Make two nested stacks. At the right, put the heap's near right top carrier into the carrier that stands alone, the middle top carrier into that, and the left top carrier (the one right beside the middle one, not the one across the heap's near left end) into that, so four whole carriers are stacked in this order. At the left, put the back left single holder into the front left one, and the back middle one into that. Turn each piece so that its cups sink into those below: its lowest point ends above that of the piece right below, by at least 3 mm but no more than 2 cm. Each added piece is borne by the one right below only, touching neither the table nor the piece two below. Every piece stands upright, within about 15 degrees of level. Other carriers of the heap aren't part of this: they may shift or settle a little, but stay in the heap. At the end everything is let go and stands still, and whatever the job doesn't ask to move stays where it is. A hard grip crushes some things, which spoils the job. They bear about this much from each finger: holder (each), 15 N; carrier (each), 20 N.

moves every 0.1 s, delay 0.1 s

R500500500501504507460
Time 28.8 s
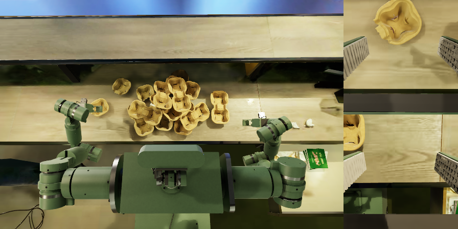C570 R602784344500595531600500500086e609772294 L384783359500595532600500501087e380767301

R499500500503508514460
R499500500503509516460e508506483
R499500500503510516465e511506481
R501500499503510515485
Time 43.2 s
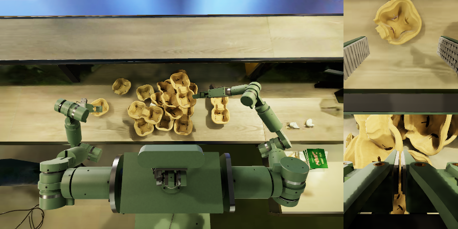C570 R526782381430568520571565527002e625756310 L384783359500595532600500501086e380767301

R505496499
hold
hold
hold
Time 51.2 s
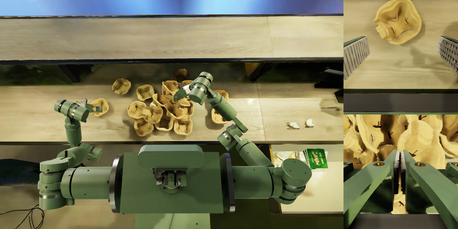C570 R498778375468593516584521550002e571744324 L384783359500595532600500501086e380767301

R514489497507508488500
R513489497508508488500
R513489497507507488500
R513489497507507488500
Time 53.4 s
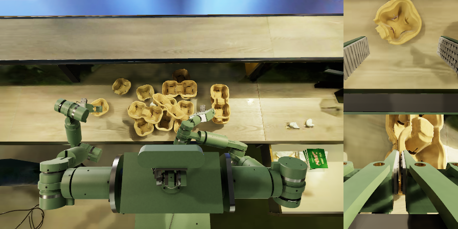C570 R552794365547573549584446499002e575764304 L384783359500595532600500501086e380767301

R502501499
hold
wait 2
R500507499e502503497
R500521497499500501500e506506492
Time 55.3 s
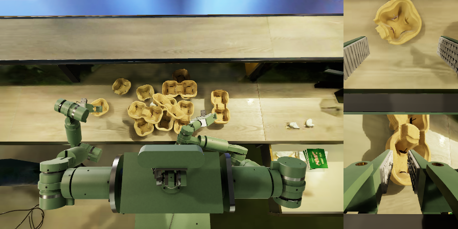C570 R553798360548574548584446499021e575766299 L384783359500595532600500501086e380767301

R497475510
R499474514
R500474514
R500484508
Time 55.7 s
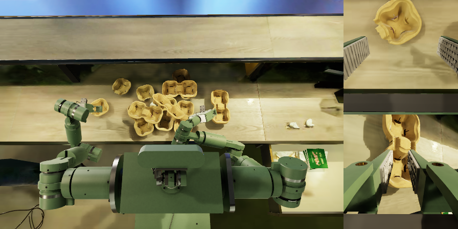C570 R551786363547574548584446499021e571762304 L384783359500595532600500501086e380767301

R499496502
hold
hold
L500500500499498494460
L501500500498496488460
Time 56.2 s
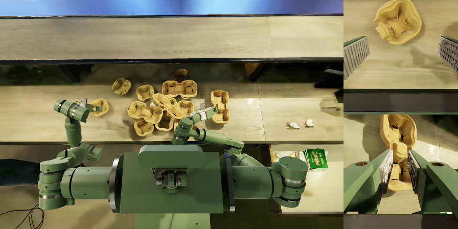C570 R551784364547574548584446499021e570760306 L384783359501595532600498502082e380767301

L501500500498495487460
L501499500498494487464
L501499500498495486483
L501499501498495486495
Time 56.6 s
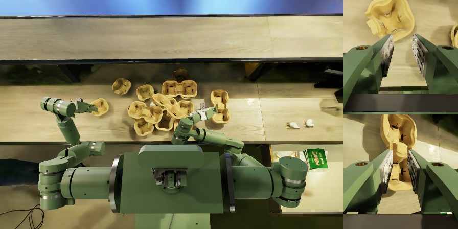C570 R551784364547574548584446499021e570760306 L384783359518594529597479510023e383766302

L500500501499497493500
hold
hold
hold
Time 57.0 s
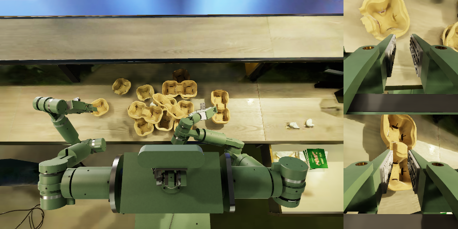C570 R551784364547574548584446499021e570760306 L384783359525592529595470513020e384766303

L501501503e501500500
L504503513500499498500e501499502
L507506525500499495500e500497504
L509510535500499493500e500496505
L511515542500498492500e501495507
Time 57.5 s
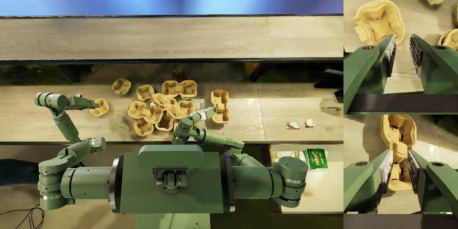C570 R551784364547574548584446499021e570760306 L386785368529591530593465514020e385765305

L512519546500497491500e501495507
L513522547500496490500e501494508
L512524545499495490500e501494508
L511525541499495491500e500493508
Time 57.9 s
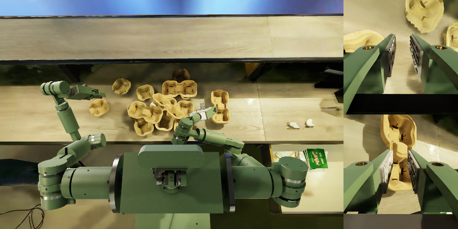C570 R551784364547574548584446499021e570760306 L391792386539586532587454518020e385763307

L510524535499495492500e501494507
L509522528499495493500e501495506
L506516520500496495500e501497504
L503510511500498497500e500498502
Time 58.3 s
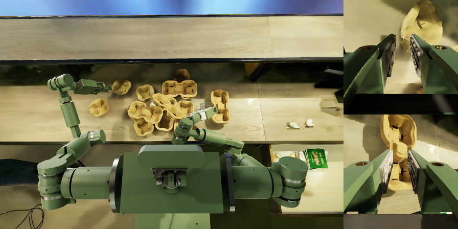C570 R551784364547574548584446499021e570760306 L395803402547581535578443525020e385760310

L502504504e500499501
hold
hold
hold
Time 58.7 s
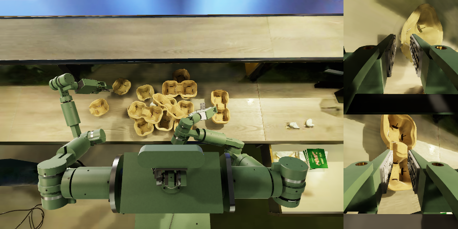C570 R551784364547574548584446499021e570760306 L396805404548580535577442526020e385760311

hold
L504506503e502500500
L511519510e506502499
L513521510500499500500e507502498
L507510503e504502498
L502503499
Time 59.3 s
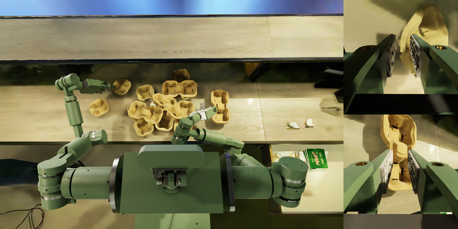C570 R551784364547574548584446499021e570760306 L399811408548580536577442527020e387760311

hold
hold
hold
L500500500500500500486
L500500500500500500486
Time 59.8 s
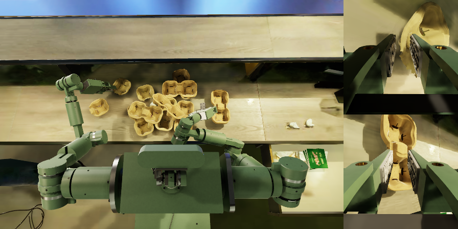C570 R551784364547574548584446499021e570760306 L399811407548580536577442527018e387761310

L500500500500500500491
hold
hold
hold
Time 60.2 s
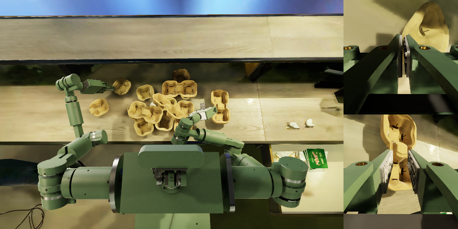C570 R551784364547574548584446499021e570760306 L399811407548580536577442527002e387761310

L500493500
L500485500
L500477501
L500472501
L494477496500505500500
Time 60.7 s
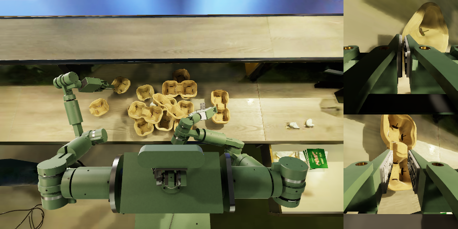C570 R551784364547574548584446499021e570760306 L399806407548580536577442527003e387759312

L488483490500510500500
L484484488500511500500
L484484488500511500500
L490491495501506500500
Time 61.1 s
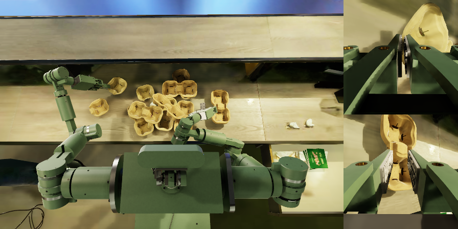C570 R551784364547574548584446499021e570760306 L395796402553580528580442516003e381755316

L497497500
hold
hold
hold
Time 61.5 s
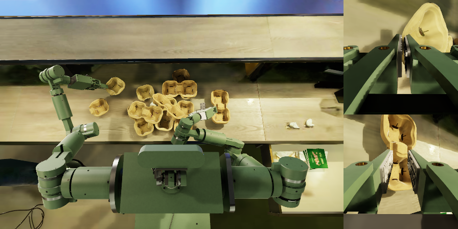C570 R551784364547574548584446499021e570760306 L393795402554580527580442513003e378753317

L495502496500503500500e493498500
L482504484500510502500e476495498
L465505470499518503500e457489495
L453504460499521502500e445482492
L449499457500520500500e446480489
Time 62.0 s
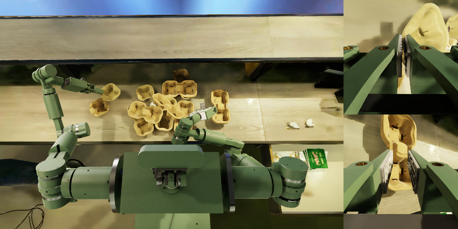C570 R551784364547574548584446499021e570760306 L384797392556581515582443497003e366750315

L455495461500516498500e455480489
L471494476500509498500e471485492
L488497491500503500500e488493497
L497500498
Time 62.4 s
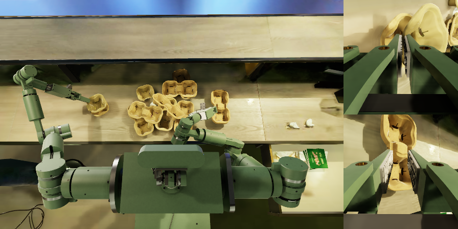C570 R551784364547574548584446499021e570760306 L369795379560580504579442481003e350743311

hold
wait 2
L500511501e501500500
L500532501500501500500e502503499
L500536499499502500500e502503499
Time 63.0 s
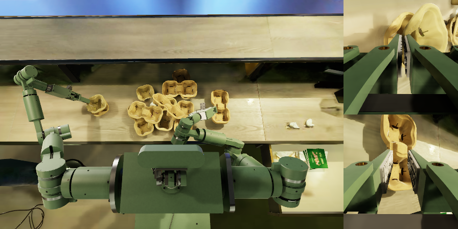C570 R551784364547574548584446499021e570760306 L368799379559580504579442480003e349743310

L500518498e501501500
L500503499
hold
hold
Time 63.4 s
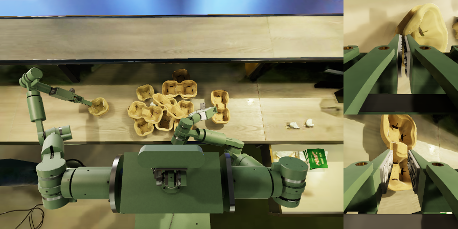C570 R551784364547574548584446499021e570760306 L368806378560580503579442480003e350744310

hold
L501499500501500500519
L501497500501500500519
L498494499500500500515
L496490499
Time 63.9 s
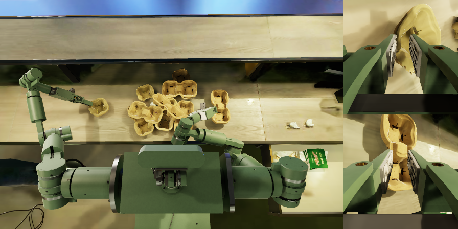C570 R551784364547574548584446499021e570760306 L368805378560580503579442479020e349744310

L491483500
L486479501
L488477501
L493477500
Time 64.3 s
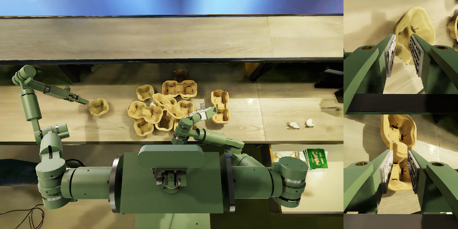C570 R551784364547574548584446499021e570760306 L364798378560580503579442479021e347741311

L497487501
L499496501
hold
hold
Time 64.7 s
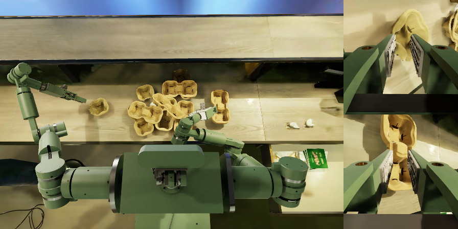C570 R551784364547574548584446499021e570760306 L363794378560580503579442479021e347739312

L505502502499500500500e503501502
L518507505497499502500e513507506
L535513509496497504500e527516508
L551516513495495505500e540522510
L563515516495493505500e551524511
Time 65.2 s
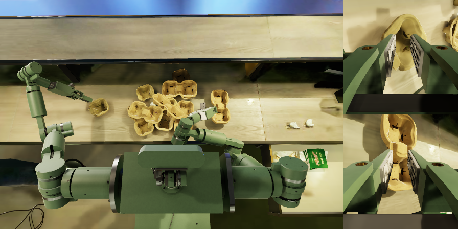C570 R551784364547574548584446499021e570760306 L374798381556583501582445485021e355743314

L572509517496490504500e559524508
L578502517497487503500e564522504
L578494516499485501500e566517501
L573486513500484499500e564512497
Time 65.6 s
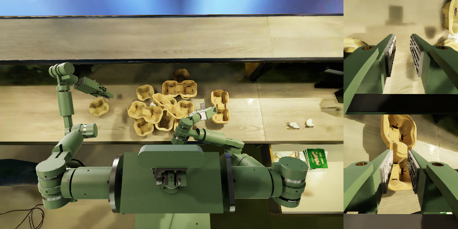C570 R551784364547574548584446499021e570760306 L404800389550586505586450504021e379752318

L566482510500484497500e559507495
L553481507499485496500e549503494
L539483503499488496500e537500494
L523488501500493498500e522500495
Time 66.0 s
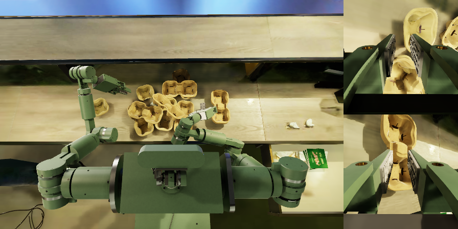C570 R551784364547574548584446499021e570760306 L429793393551585516581447524021e402755317

L509495500e508500498
hold
hold
hold
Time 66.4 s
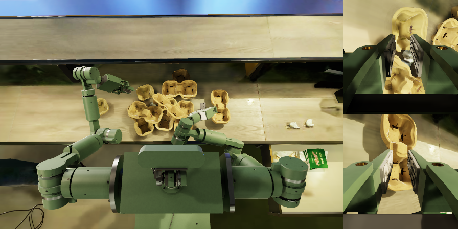C570 R551784364547574548584446499021e570760306 L433791394551584518579446527021e407755315

hold
L504512503e501504496
L514539507500499499500e504512487
L520559505500498499500e506517479
L516549500e505514482
L507522498e502506493
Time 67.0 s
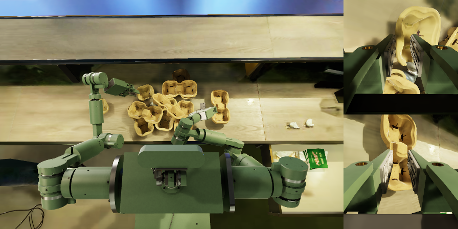C570 R551784364547574548584446499021e570760306 L438807396551583520578445529021e408759311

L502504499
hold
hold
hold
L500500500500500500484
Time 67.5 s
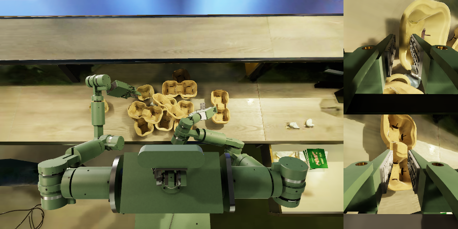C570 R551784364547574548584446499021e570760306 L440811396551583520578445529021e409760309

L500500500500500500484
L500500500500500500491
L500500500500500500506
hold
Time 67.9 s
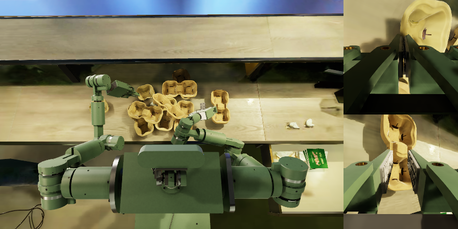C570 R551784364547574548584446499021e570760306 L440811396551583520578445529001e409760309

hold
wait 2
L499493502
L499485503
L499467506
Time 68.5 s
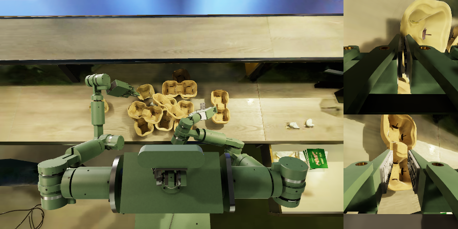C570 R551784364547574548584446499021e570760306 L439809396551584519578445529002e409759310

L498453509
L499470507
L500492503
hold
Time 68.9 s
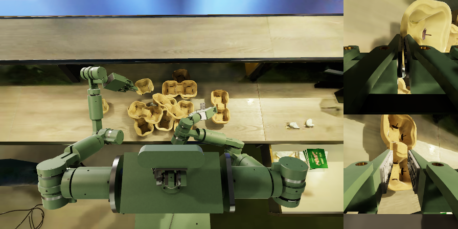C570 R551784364547574548584446499021e570760306 L439796399551583520578445529002e408755315

hold
L490502497499499500500e495503499
L463505489498496498500e480509496
L431507479496493497500e463515490
L408505470497492498500e449517486
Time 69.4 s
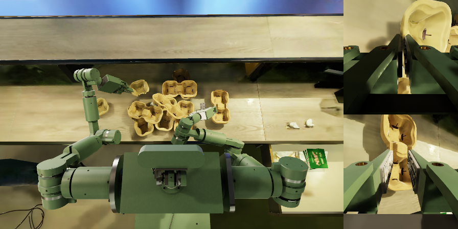C570 R551784364547574548584446499021e570760306 L428797395553583520576444534002e402757314

L397497462499491499500e442516481
L397490456501492501500e442512477
L409484457503494504500e447507477
L431483463503496505500e458503481
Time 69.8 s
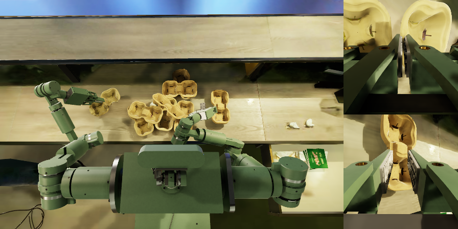C570 R551784364547574548584446499021e570760306 L391795379552582524571443542002e382763307

L459489477502498503500e475500488
L484496492e490500495
L497499499
hold
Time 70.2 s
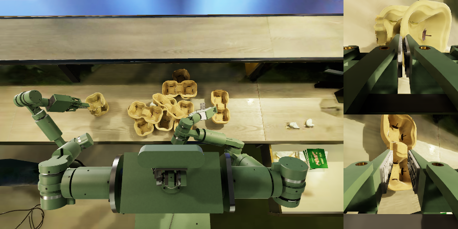C570 R551784364547574548584446499021e570760306 L372791369547584528572445543002e370764301

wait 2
L501515501e503506492
L500544501500498500500e508516477
L499550497e509518473
L500526496e505509486
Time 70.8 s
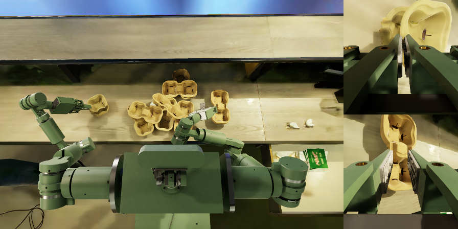C570 R551784364547574548584446499021e570760306 L372799370546584530571445544002e372766297

L501506498
hold
hold
hold
L500499500500500500520
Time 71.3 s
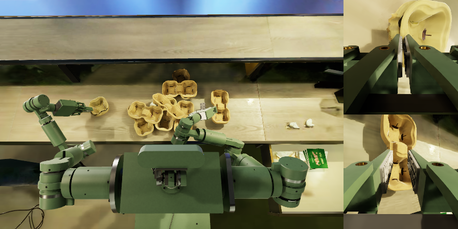C570 R551784364547574548584446499021e570760306 L372805369546584529571445545002e373768294

L500497500500500500520
L499493500500500500515
L498489499
L493483496
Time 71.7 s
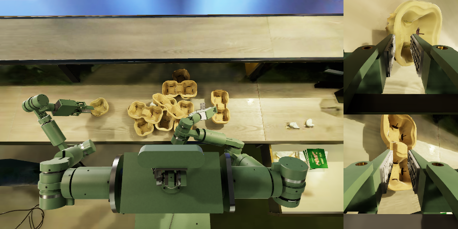C570 R551784364547574548584446499021e570760306 L372804368546584529571445544021e372768295

L488479494
L490474496
L494471498
L495471498
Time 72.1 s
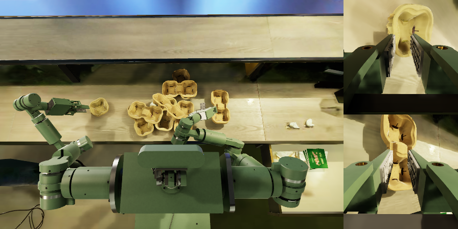C570 R551784364547574548584446499021e570760306 L368794366546584529571445545021e369765298

L495471498
L497483500
L499496501
hold
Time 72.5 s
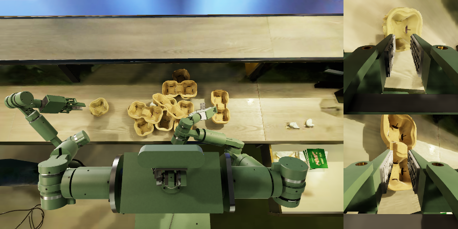C570 R551784364547574548584446499021e570760306 L367785365546584529571445544021e367761302

hold
hold
hold
hold
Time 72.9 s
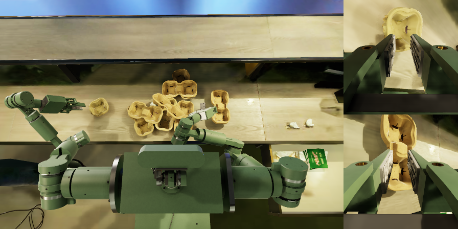C570 R551784364547574548584446499021e570760306 L367785365546584529571445544021e367761302

hold
hold
hold
hold
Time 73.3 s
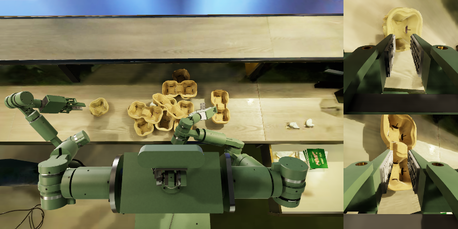C570 R551784364547574548584446499021e570760306 L367785365546584529571445545021e367761302

hold
hold
hold
hold
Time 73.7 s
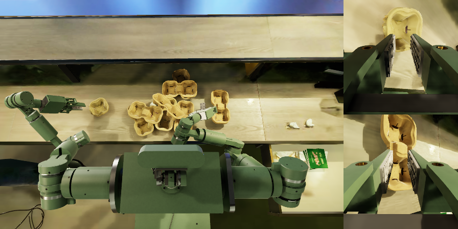C570 R551784364547574548584446499021e570760306 L367785365546584529571445545021e367761302

done
